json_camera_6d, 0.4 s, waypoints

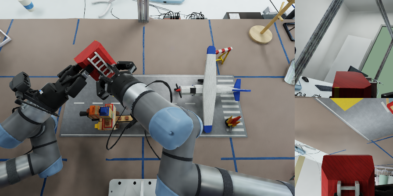R -133 -88 473, -60 -49 64, -70 70 -12, 33. L -191 -104 471, 70 -71 11, 59 48 -66, 55. Camera 691, 1 -35 -94
{"right": {"position": [-0.133, -0.088, 0.473], "rotation": [0.384, 0.521, 0.762, -0.703, 0.700, -0.124], "gripper": 0.033}, "left": {"position": [-0.191, -0.104, 0.471], "rotation": [-0.409, -0.525, -0.746, 0.586, 0.475, -0.656], "gripper": 0.055}}

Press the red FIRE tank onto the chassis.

{"right": {"position": [-0.133, -0.088, 0.472], "rotation": [0.384, 0.521, 0.762, -0.703, 0.700, -0.125], "gripper": 0.000}, "left": {"position": [-0.192, -0.105, 0.471], "rotation": [-0.408, -0.526, -0.746, 0.586, 0.476, -0.656], "gripper": 0.071}}
